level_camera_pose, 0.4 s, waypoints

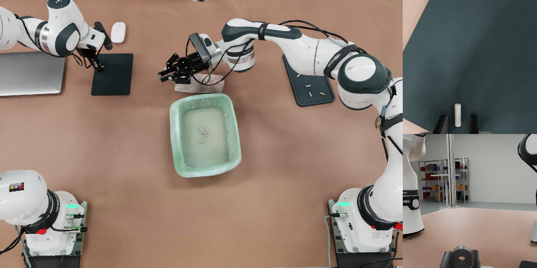R -146 890 556, -90 0 -44, -44 1 90, 22. L -445 1020 685, 1 100 -1, 49 -1 -87, 24. Camera 1035, 0 94 35, 100 1 0
R464722389410500456456501590022 L389755421501600499549499413024

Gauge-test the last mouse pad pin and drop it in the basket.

R464723389410500456456501590000 L388754421501600499550499413022
